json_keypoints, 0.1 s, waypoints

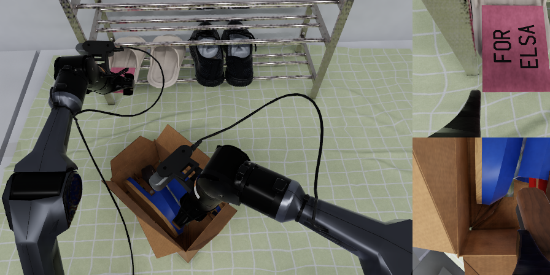R 239 63 171, 16 19 -97, 72 -69 -2, 25. L 585 282 140, 54 -5 -84, -8 -100 1, 85. Camera 6 50 777, 54 -2 -84, -3 -100 0
{"right": {"points": [219.8, 40.6, 287.9, 222.4, 78.3, 171.8, 254.7, 47.6, 171.2]}, "left": {"points": [520.3, 287.8, 241.0, 581.0, 229.3, 140.7, 589.5, 334.1, 139.8]}}

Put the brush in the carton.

{"right": {"points": [226.8, 48.9, 242.7, 230.7, 65.7, 123.5, 244.9, 51.6, 123.6]}, "left": {"points": [520.1, 287.7, 240.9, 580.6, 229.1, 140.3, 589.4, 334.8, 139.9]}}
